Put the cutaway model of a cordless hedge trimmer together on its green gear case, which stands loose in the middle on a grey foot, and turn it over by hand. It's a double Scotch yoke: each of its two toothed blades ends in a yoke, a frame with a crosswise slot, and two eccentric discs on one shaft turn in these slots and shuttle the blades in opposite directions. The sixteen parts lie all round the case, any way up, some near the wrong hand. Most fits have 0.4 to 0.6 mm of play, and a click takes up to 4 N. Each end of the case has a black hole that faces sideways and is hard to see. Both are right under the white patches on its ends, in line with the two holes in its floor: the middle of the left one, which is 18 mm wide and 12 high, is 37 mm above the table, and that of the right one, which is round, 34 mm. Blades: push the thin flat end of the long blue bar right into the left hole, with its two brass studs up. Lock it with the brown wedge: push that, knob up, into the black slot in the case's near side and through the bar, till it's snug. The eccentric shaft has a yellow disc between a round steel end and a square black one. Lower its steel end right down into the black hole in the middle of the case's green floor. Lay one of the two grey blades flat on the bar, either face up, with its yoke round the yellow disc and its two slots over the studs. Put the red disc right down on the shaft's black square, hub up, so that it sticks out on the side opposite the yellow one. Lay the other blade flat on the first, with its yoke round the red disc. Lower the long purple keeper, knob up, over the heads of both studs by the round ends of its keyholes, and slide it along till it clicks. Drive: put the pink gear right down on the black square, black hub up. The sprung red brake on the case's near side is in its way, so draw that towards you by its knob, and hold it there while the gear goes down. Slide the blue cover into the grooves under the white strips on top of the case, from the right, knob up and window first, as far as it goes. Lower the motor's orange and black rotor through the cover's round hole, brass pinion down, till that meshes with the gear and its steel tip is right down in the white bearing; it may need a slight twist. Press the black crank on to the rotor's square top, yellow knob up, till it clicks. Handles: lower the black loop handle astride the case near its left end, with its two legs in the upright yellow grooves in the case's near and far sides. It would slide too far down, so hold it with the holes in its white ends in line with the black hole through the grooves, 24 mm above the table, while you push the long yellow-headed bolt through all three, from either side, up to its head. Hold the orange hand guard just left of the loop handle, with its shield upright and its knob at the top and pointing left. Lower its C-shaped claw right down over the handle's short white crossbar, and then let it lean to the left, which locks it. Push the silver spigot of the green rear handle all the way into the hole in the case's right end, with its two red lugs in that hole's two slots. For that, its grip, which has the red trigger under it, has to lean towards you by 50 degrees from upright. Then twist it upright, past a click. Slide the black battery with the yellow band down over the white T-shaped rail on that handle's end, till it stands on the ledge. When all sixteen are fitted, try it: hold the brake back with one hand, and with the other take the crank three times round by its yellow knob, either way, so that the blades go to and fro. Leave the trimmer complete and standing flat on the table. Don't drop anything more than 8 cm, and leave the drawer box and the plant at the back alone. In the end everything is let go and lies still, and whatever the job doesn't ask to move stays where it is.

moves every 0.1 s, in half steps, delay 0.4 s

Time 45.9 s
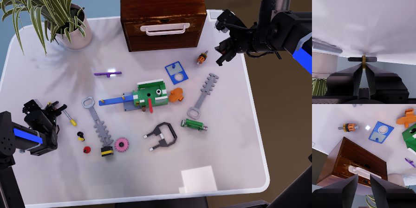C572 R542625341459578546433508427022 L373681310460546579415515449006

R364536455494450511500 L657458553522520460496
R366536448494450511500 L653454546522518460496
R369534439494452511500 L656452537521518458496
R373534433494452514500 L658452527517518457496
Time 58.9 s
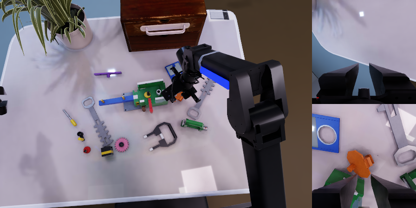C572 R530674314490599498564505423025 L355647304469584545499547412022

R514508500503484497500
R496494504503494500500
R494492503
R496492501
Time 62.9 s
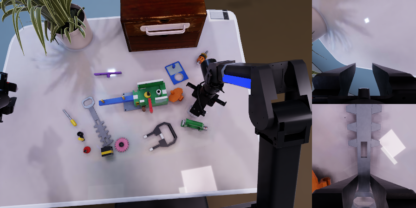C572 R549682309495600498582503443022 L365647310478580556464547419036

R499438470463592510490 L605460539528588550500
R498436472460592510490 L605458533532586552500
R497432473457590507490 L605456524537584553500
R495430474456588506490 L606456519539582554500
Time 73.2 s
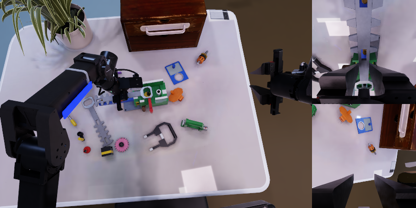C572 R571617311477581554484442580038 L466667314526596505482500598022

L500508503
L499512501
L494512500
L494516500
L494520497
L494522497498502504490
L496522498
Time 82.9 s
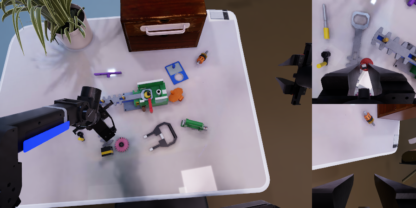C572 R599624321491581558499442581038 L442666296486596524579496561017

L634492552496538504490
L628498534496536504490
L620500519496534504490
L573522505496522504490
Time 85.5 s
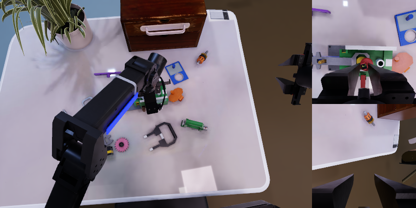C572 R599624321491581558499442581038 L489664318495596527598499521017

L501510499
L500510497
L500512497
L501512499
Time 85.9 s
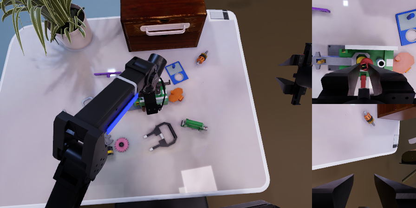C572 R599624321491581558499442581038 L489665318495596527598499521017

L501518499
L500520497
L500518497
L503512500
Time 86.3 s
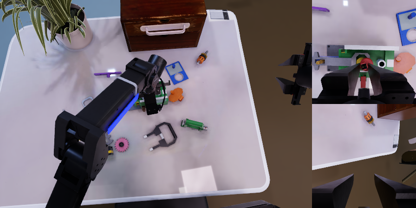C572 R599624321491581558499442581038 L489666318495596526598499521017

L501516499
L501516499
L500514497
L500514494497500500490
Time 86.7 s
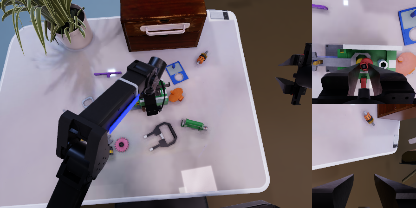C572 R599624321491581558499442581038 L489669318495596526598499521017

L499510493
L500506494
L500502494
L500502494
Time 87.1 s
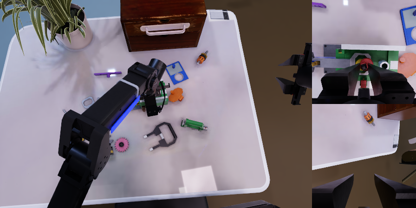C572 R599624321491581558499442581038 L489672318495596526598500521017

L500502494
L500502494
L500502494
L500502494
L500502494
L500502494
L500502494
L500502494
L499502496
L499502496
L500502494
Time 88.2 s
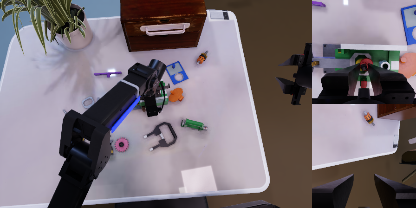C572 R599624321491581558499442581038 L489673318495596526598500521017

L499502496
L499502496
L499502496
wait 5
L499500499500500500517
L500500500500500500517
R464490490500494500500 L501480499500500500512
R428480482499486501500 L507458502
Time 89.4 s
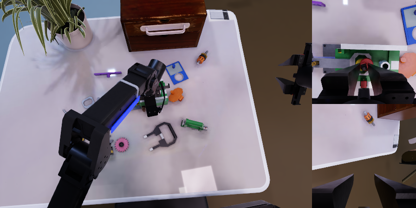C572 R599624321491581558499442581038 L489672318495596526598499521017

R398472470500480503500 L494442505509478492500
R394472460498478504500 L483430516516456488500
R399476455498478504500 L465450522519430482500
R407478453498480504500 L450470528520414478500
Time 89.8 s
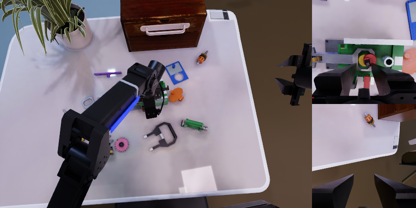C572 R593623320488581557496442581038 L487672313494598519598502521032

R443490469497488503500 L443482529521404475500
R478498485 L445480529522402474500
R499502496 L452478528523402475500
R499502496 L454478524523402475500
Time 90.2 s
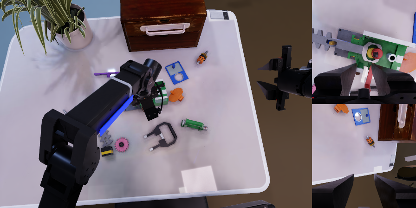C572 R573617312479581555485441580038 L481665310492598518584496554032

R500502497 L453480520523402475500
L450480520525400474500
L451484521526400475500
L453486520526402475500
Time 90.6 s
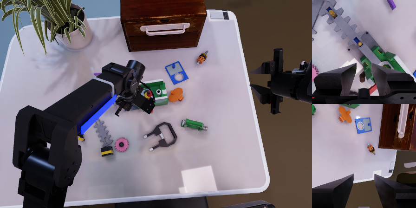C572 R571617311477581554484442580038 L469665308490598517538487592032

L454496518528402477500
L453502520528402477500
L451508521529402478500
L450508523529402478500
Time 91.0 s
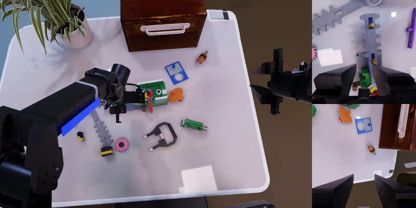C572 R571617311477581554484442580038 L457665304489598516477482596032

L451508521530402480500
L451508518530402480500
L453508517530402480500
L450506517532402481500
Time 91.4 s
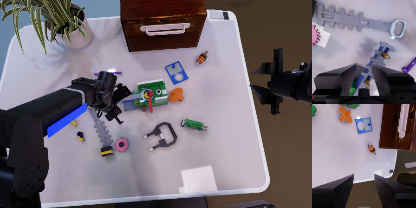C572 R571617311477581554484442580038 L446670299488598515426481564032

L451504516533402483500
L450504514532402484500
L455520523530414485500
L457534533529428490500
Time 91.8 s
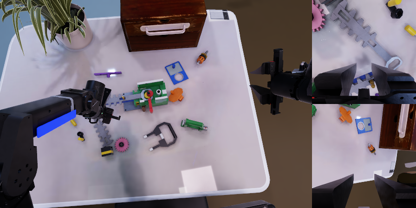C572 R571617311477581554484442580038 L438674293488598514402486516032

L473522539526458495500
L486502541521482499500
L496486548520496503500
L494486544518498505500
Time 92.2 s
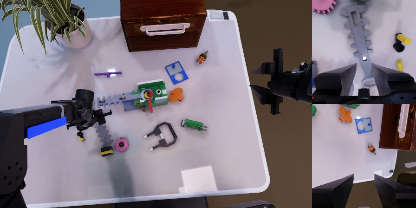C572 R571617311477581554484442580038 L429681288488598514410496456032

L493486542518498505500
L493486542518500505500
L493488534515500505500
L496490523508500503500
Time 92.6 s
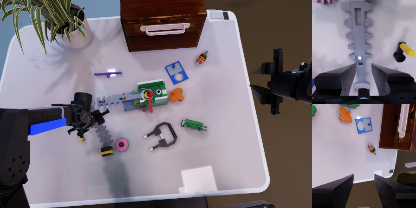C572 R571617311477581554484442580038 L428683287489598514414498449032

L498494513
L498496507
hold
hold
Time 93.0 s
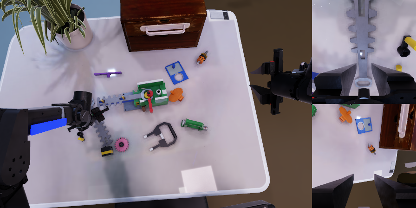C572 R571617311477581554484442580038 L427682291487597520414499449032

L498508504
L497518508
L497524508
L497520500
L497516500
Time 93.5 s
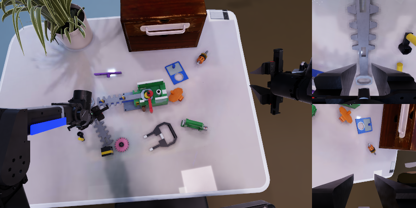C572 R571617311477581554484442580038 L427682293487597522414500448032

L496516501
L496520501
L494522500
L496518501
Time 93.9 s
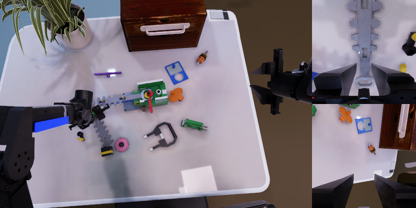C572 R571617311477581554484442580038 L427685294487597522414500449032

L494512500
L496506498
L497504497
L497506497
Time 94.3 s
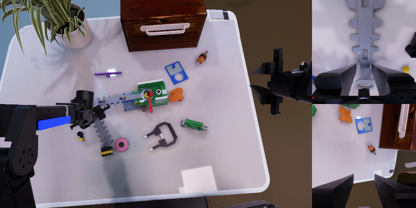C572 R571617311477581554484442580038 L427687294487597522414500448032

L499506496
L500504497
hold
hold
L500502500501500499479
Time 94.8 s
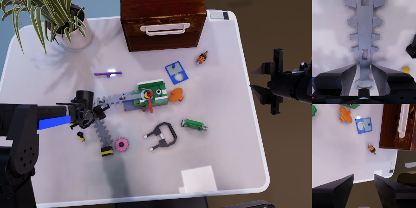C572 R571617311477581554484442580038 L426688295487597522415500448032

L500502500501500499479
L501480499500500500487
L500460497500500500490
L503420503500504500490
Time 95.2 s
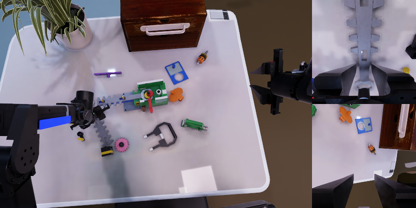C572 R571617311477581554484442580038 L426688295487597522415500448024

L504392510500508500490
L526398525494538500490
L547416535487568501490
L564446539487590501490
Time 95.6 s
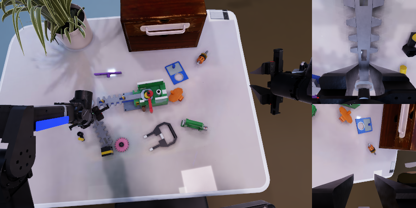C572 R571617311477581554484442580038 L426682294487597522414500449022

L568464537487596501490
L570474536489598500490
L568478529490598498490
L571476523494598497490
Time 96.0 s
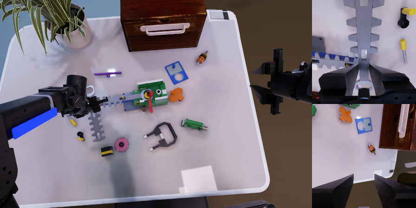C572 R571617311477581554484442580038 L431667301492597522404499473022

L573474522497598497490
L576470519500598494490
L576468514502598493490
L576472508503598492490
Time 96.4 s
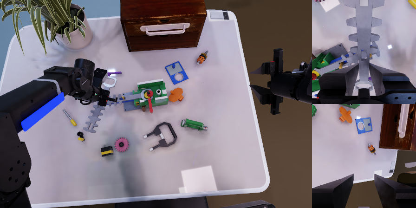C572 R571617311477581554484442580038 L445661310506598517408499538022

L581478504505598490490
L574516499503578489490
L565550496502558490490
L540568493500530494490
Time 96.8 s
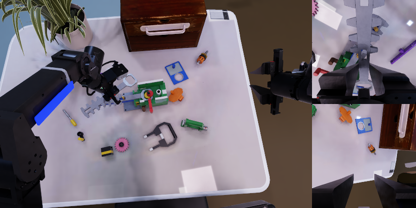C572 R571617311477581554484442580038 L458656315517598512445499583022

L521560496499512496490
L513530502500504494490
L510510502
L510496502
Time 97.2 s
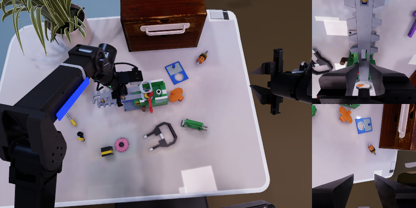C572 R571617311477581554484442580038 L468663314524597505480500598022

L510494502
L510496499
L509496497
L506498497
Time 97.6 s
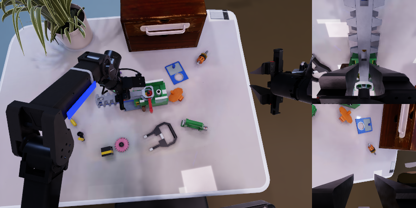C572 R571617311477581554484442580038 L468667315524597505482499598022

L504498499
hold
hold
hold
